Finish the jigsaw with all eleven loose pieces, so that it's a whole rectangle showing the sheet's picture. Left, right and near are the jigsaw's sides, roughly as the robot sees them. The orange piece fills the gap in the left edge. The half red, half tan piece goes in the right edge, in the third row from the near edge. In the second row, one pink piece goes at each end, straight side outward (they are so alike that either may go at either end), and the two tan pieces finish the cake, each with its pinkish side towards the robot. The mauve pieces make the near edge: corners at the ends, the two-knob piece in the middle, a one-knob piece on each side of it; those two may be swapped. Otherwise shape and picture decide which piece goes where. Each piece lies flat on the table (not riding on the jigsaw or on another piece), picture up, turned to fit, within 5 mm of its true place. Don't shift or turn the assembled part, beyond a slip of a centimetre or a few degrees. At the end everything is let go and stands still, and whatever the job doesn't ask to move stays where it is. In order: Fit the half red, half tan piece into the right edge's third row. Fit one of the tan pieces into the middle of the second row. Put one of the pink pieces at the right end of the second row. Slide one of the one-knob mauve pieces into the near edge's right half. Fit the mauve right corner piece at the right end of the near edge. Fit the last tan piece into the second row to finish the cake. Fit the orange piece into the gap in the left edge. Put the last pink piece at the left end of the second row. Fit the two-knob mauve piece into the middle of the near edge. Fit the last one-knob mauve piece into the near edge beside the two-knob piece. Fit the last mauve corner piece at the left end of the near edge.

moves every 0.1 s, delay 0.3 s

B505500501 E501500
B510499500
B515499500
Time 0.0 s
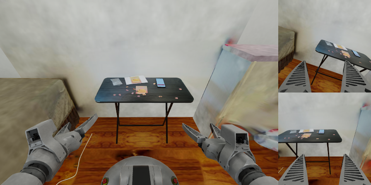C537 R571604332496540592600501504119e556558172 L440598332496535594594470515119e463560170 E500536

B519499500
B521499500
B522498500
B522498500
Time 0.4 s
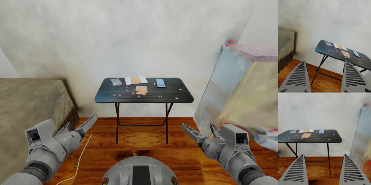C537 R571604334496540592600501504119e556558173 L440598333496535594594470515119e463560171 E500536

B522498500
B522498500
B522498500
B522497500
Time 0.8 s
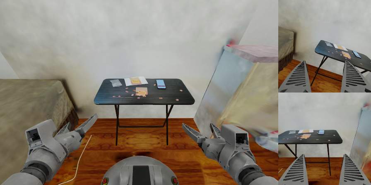C536 R572610330498540592600501502119e553564170 L441604333498535594595470513119e460566170 E500536

B522497500
B521497500
B521498500
B521498500
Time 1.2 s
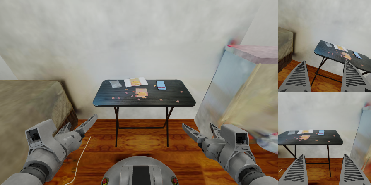C536 R572610333496540592600501503119e555564173 L441604334497535594594470514119e462566171 E500536

B522498500
B522498500
B522497500
B522497500
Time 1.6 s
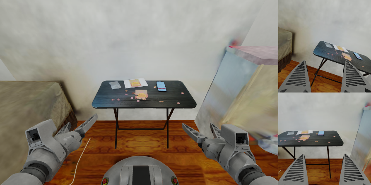C537 R570610333497540592600501503119e552565173 L439605335497535594594470514119e459566172 E500536

B522497500
B522498500
B522498500
B522498500
